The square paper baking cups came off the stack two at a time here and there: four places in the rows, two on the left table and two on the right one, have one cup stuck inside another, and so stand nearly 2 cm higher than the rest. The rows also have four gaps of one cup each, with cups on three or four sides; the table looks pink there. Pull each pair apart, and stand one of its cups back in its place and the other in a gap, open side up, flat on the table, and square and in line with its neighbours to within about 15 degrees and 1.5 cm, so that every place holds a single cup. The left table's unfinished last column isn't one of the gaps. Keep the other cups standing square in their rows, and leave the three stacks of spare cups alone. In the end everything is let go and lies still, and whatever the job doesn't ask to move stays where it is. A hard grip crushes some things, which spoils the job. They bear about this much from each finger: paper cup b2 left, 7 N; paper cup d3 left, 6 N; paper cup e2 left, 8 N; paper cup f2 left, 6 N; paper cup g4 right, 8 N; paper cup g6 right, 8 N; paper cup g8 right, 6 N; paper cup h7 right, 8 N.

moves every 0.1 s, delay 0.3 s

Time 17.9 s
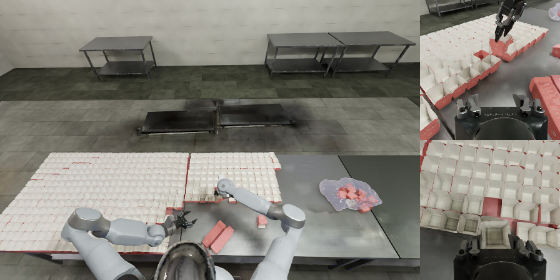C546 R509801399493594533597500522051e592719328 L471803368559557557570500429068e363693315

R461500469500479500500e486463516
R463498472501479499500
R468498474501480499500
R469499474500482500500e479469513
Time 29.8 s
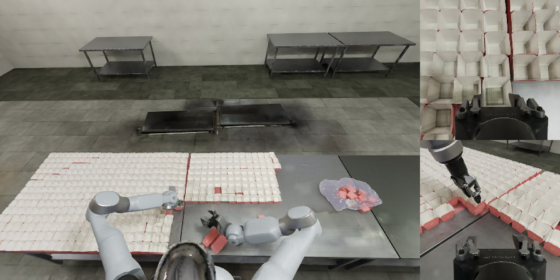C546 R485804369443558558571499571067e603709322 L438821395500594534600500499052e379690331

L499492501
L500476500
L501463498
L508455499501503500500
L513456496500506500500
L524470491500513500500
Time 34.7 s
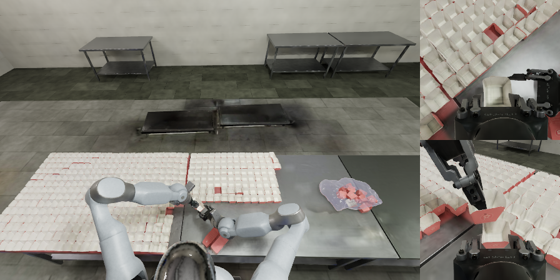C546 R482808386452558566581499559051e595717328 L469790383520594527580500440052e395657330

R537500550501525500500 L458516518501476500500
R534501549501524501500 L457529516500476501500
R535503548500523500500e485520502 L457537515500476501500
R529506539500519500500e486521500 L466538512500481500500e487536508
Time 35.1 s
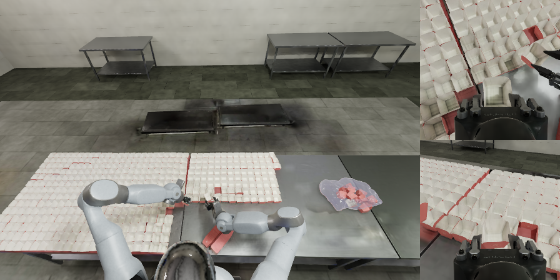C546 R496808404477558579596499528051e593723327 L453794390511594533595500470052e390660329

R522510530500515501500 L473535510500486500500e486538506
R513510515500508500500 L487522507500493500500
R506506507500503499500 L496510505
R503503502 L500502504
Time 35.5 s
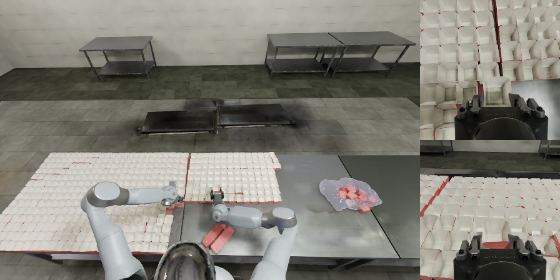C546 R508810419499558582600499502051e588729328 L439809395501594534600500497052e387669331

R502501501 L501501502e495507499
R502501500 L501500502e495507498
R502501500
R502501500 L500499502
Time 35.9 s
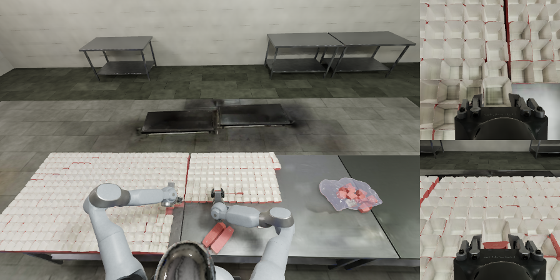C546 R509811421501558582600499500051e586730329 L438811396500594534600501499052e386674332

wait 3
R500502501 L500501500
R500503502 L500503500
R499510503 L500510500
R497516503 L501516501e496519502
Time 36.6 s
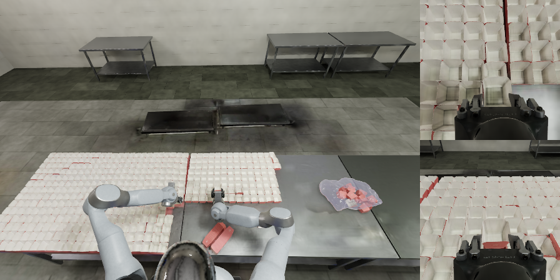C546 R509812421501558582600498499051e585731329 L438811396500594534600501499052e385676332

R498521501 L501520500e495523502
R499522500 L500522499
R499519500 L500518500
R499515500e496513495 L501514501
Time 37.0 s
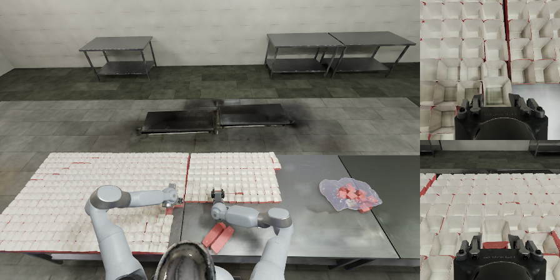C546 R509817422502558582600499499051e584733328 L438817396500594534600501498052e385680333

R499507501501500501510e498510495 L500508501501499500510
R499504500500500501510 L500504501500499500510e496508498
R499500501500500500508 L500501500500500500508e496506498
hold
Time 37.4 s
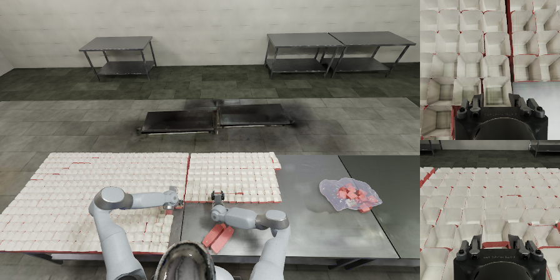C546 R509823422501558582600499499052e582736328 L438823396500594534600501499053e385685334

R498498501
R498498500
R499499500
hold
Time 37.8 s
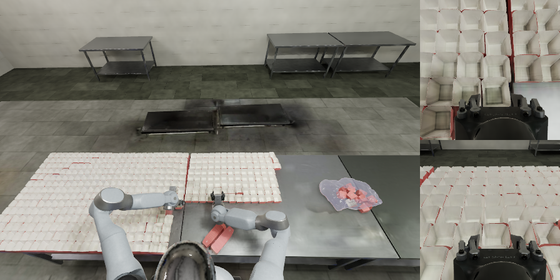C546 R509824422502558582600499499060e582737327 L438823396499594534600501499061e384687334

R499496500 L501497500
R499493500 L500493500
R500482500 L500480500
R502473500 L500468499
R512466499495500501508 L510462496503504499508e484485484
R523466497490500501508 L519462490506509499508e483487483
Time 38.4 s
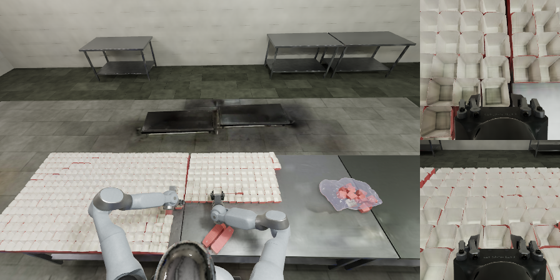C546 R509821422502558581600498499060e584735327 L438820396499594534600501500061e382685332

R542473499485500500505e537477485 L531476480510514499506
R551484497480499500500e537479481 L539486477513518498500
R560492496478501500500 L541498467512519497500
R562493498479501500500 L540501469512519497500
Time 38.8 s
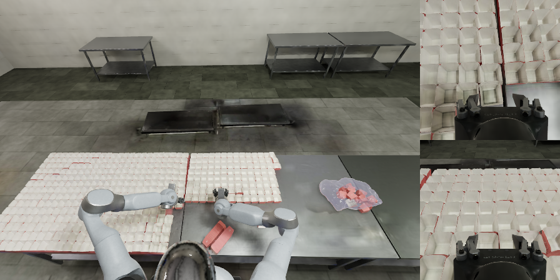C546 R517810420501570572600498500067e592727325 L444805395504590544599501489068e378680328

R558495500480501500500 L542503469512519496500
R557497501481502499500 L541503470511519495500
R537498502488502499500 L540503470511519493500e496518500
R522498504495502499500 L539503472511519493500e497520501
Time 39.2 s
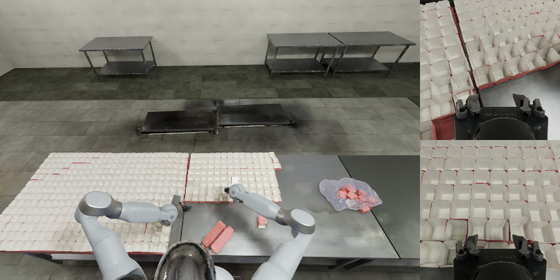C546 R540809416500589545600500501067e602719320 L460803384523578558593501462068e376682327

R508501500e500483504 L535504472510517493500
R503500500e499480506 L535502475509517492500
R503499501 L524503481506512494500
L513503490504507497500
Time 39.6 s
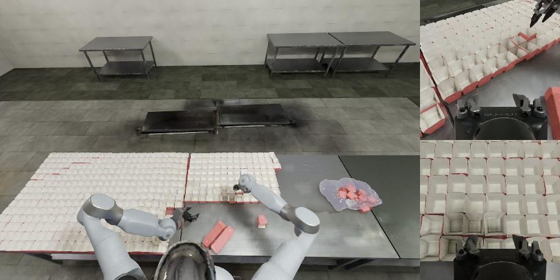C546 R550808415500594534600500500067e604714321 L477803374547564561579501438068e376688328

L505502497502503499500
Re499491502 L500502500
Re499491502
hold
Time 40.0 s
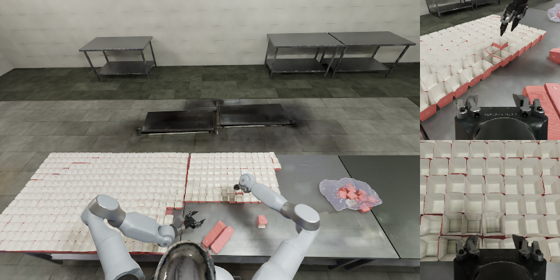C546 R550808416501594534600499500067e603709322 L484803368558557558570500429068e377692329

hold
hold
hold
hold
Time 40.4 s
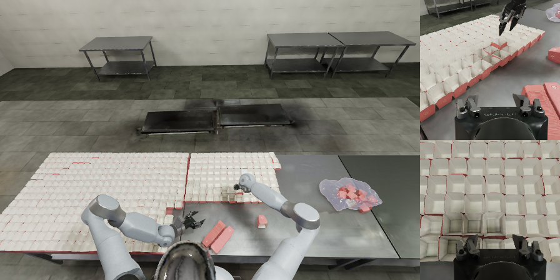C546 R550808416501594535600499500067e603708322 L484803368558557558570500429068e377692329

hold
hold
hold
hold
